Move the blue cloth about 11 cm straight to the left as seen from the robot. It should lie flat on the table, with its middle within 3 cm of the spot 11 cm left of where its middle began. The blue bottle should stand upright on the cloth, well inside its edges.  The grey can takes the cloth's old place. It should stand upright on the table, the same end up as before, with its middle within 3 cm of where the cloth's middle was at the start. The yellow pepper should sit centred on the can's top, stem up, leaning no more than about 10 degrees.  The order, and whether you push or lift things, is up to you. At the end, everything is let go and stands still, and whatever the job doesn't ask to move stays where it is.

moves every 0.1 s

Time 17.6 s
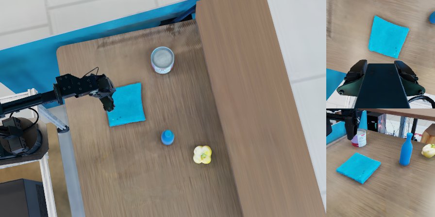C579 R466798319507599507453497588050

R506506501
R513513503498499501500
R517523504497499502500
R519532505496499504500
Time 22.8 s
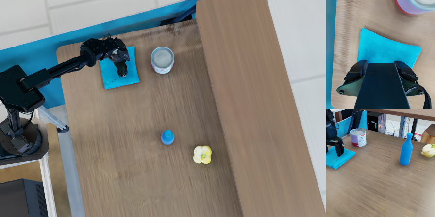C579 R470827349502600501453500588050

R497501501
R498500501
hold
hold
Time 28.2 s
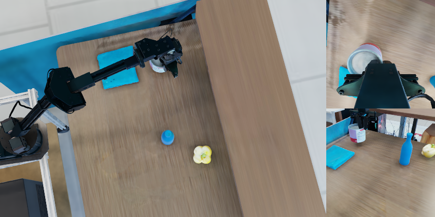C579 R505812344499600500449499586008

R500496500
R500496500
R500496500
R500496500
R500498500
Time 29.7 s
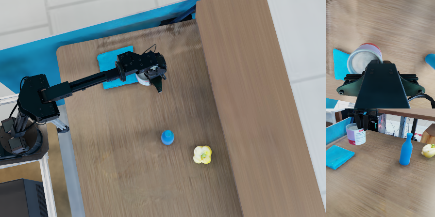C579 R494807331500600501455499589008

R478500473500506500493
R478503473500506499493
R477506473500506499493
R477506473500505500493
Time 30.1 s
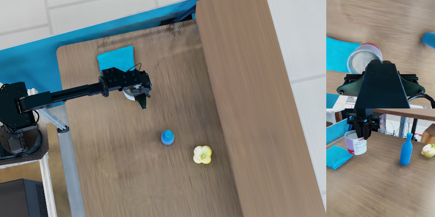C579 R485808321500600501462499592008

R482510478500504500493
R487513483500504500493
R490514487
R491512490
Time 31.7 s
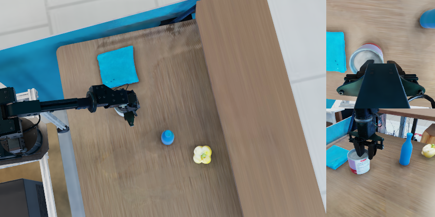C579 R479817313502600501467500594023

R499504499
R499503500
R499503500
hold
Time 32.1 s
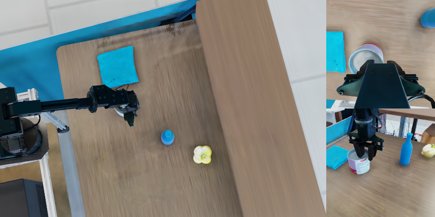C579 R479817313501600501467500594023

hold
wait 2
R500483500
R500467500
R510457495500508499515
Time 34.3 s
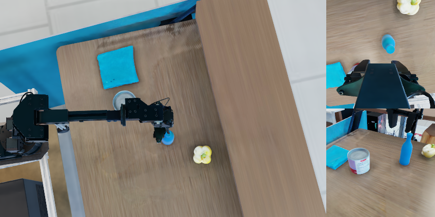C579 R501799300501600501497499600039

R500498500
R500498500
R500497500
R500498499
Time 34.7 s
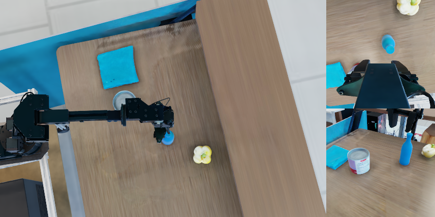C579 R501799300501600501497499600039

hold
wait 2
R508504493
R517509486
R515521486499501500500
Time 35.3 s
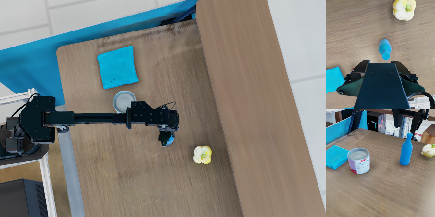C579 R505801297501600501499499600039

R509531490
R503527496
R499522498
R499512499500499501461
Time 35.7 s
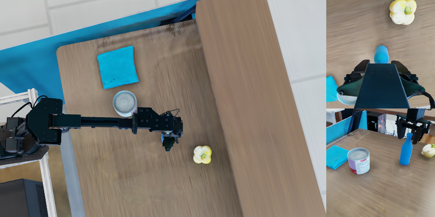C579 R507809296502600501500499600032

R500504500500499500461
R500501499500498500476
R500501499500498500485
R500502500500499500485
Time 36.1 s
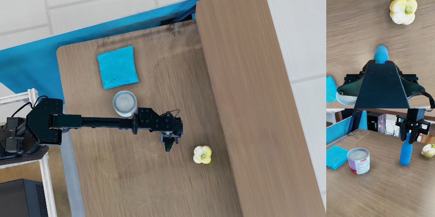C579 R507809296501600501500499600015

R500501499500499500485
R500494499
R500487500
R499476502
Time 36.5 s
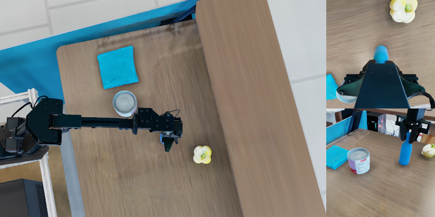C579 R506808295499600501499499600015

R497467505
R499477504
R501490503
R499496502
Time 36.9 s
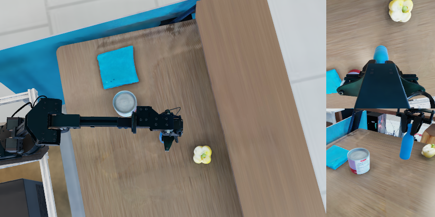C579 R506802295499600501499499600015

R499497502
R499497502
R500497502
R500497501
R499497500
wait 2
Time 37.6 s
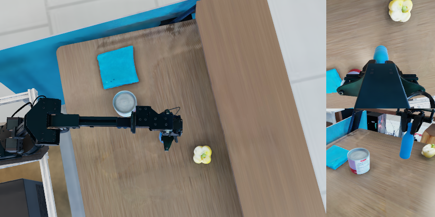C579 R506802295499600501499499600015

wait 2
R500500511500497500490
R499500520499494500490
R497500530500491500490
R497499539500488500490
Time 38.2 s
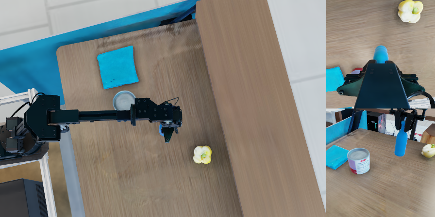C579 R505801302499600500492500600015

R497500537500489500490
R494501537500489500490
R493500537500489500490
R492500538500488500490
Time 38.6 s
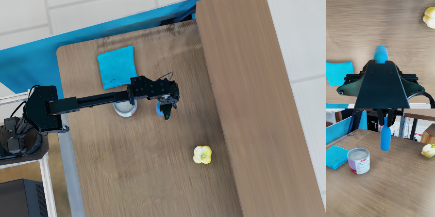C579 R503801316500600500478500598015

R487500537500488500490
R483501536500488500490
R482499535500488500490
R478501531500487501490
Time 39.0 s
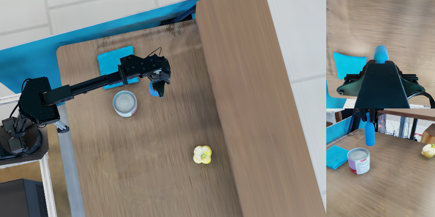C579 R498799328500600500466500594015

R474501528500487500490
R473500527500488499490
R470499524501488499490
R467501521501487500490
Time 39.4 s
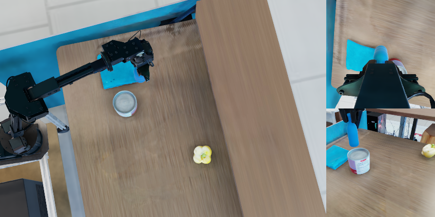C579 R486800339500600500450500586015

R467500519500487500490
R471504518500491500490
R476508514501495500490
R481508511501497500490
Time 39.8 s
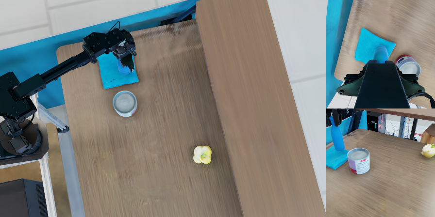C579 R475801344500600499440500580015

R485506509
R487506508501498500490
R492504506
R495506503
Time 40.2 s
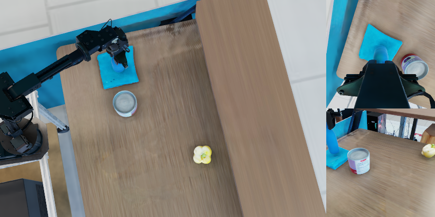C579 R471803346500600500438500578015

R497507502
R497509501
R498509503
R498509502
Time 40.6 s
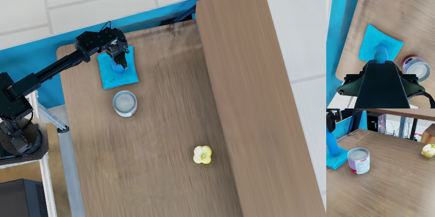C579 R471805347501600500438500578015

R498509502
R498507502500501501520
R498504501500501501520
R498503501500500500514
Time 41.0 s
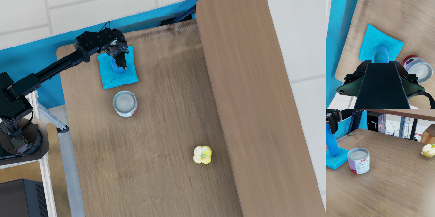C579 R471806347501600500438500579033

R499503501
R499503502
R499503502
R499502501
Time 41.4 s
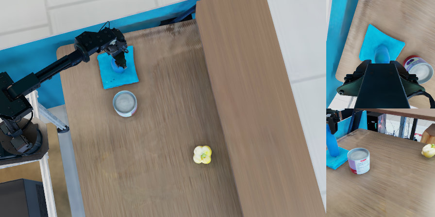C579 R471806347501600500438500579033

hold
hold
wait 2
R500491500
R500480500
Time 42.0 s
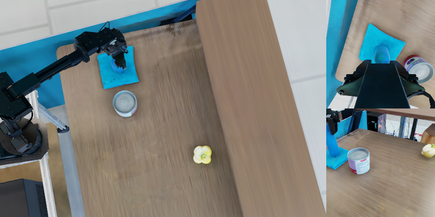C579 R470806347500600499438500579033

R500472500
R501467501
R510472490502505498500
R519482479502510497500
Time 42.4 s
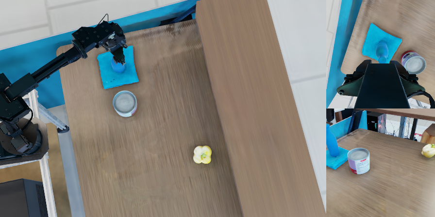C579 R471796346501600500439500579033

R520488477502511498500
R523495473502511498495
R525500471501512497495
R524503470501512497500
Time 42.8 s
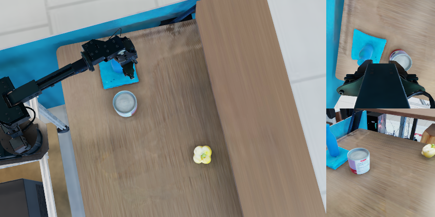C579 R479795337503600502452500588029

R525505470502511497500
R525506470501511497500
R524506470501512497500
R524509471501511497500
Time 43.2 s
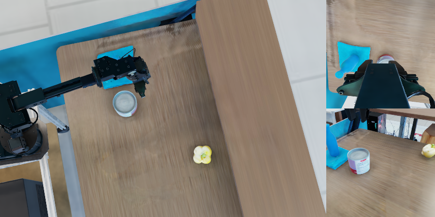C579 R487796328508600503464500593029

R525509470501511497500
R525507470500512498500
R525508470500512498500
R525508470500512497500
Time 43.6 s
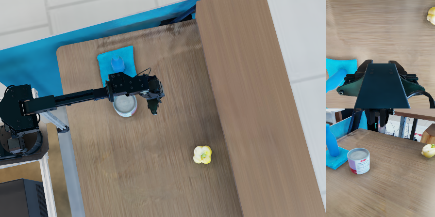C579 R498800317513599503480500598029

R524509469500512497500
R524508469500511497500
R525508468499512497500
R525508469499511497500
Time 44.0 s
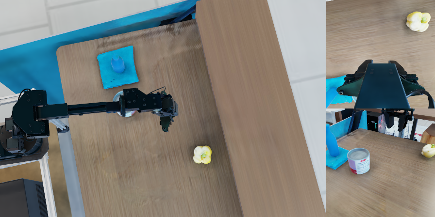C579 R508803306518598501495499600029

R524510469499509498500
R523510469499508498500
R521510471499508498500
R514507479499505499500
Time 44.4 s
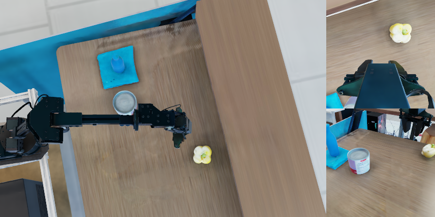C579 R517806297520598499506499600029

R511507483
R511507485
R509509486
R507508487
